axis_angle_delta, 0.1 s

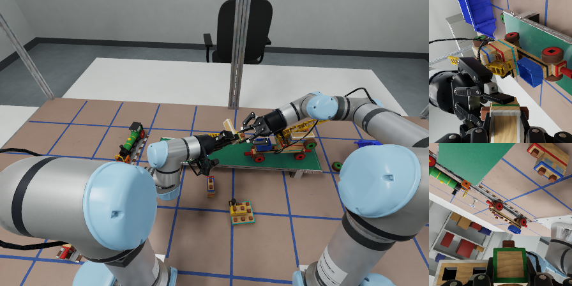R 479 -12 286, -29 87 -39, -81 -44 -39, 32. L 461 14 294, 56 -77 -30, 17 46 -87, 32. Camera -110 57 897, 67 3 -74, 6 -100 1

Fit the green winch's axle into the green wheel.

right position: 0.0 0.0 0.0; gripper: 0.1
left position: 0.0 0.0 0.0; gripper: 0.5
